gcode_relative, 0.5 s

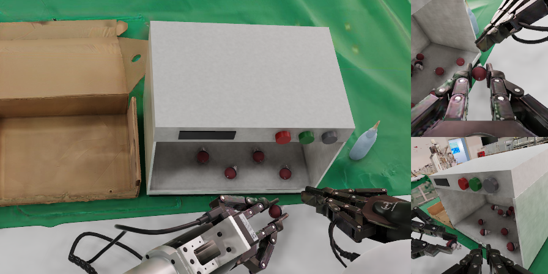R 381 -121 108, 52 73 -44, 70 -66 -27, 7. L 351 -52 118, 53 -73 -44, -84 -48 -23, 19. Camera -3 193 886, 53 -17 -83, -8 -99 14

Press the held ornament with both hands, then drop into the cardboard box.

T1 G91 G1 X-7.5 Y26.2 Z0.9 A0.7 B1.0 C3.1 S0.0
T2 G91 G1 X0.0 Y0.0 Z0.0 A0.0 B0.0 C0.0 S5.8
